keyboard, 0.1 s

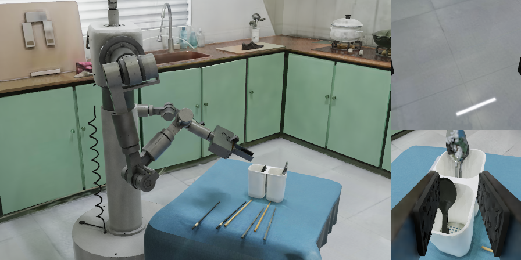R 224 741 1719, 89 45 -9, -15 10 -98, 26. L 76 948 2474, 71 66 24, 29 4 -96, 94. Base. Camera 930, 0 34 94, 100 0 0

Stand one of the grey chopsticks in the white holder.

R> d9 f9 s18 i1 e3 j2 x1
